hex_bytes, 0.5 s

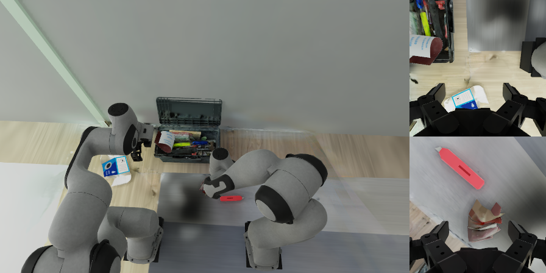R 59 1213 352, -1 99 -10, -74 -7 -67, 85. L -300 961 433, 0 100 -3, -4 -3 -100, 85. Camera 1357, 0 88 47, 100 1 0

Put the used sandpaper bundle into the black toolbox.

7D48B59D286C7E988F005800800800800800800002
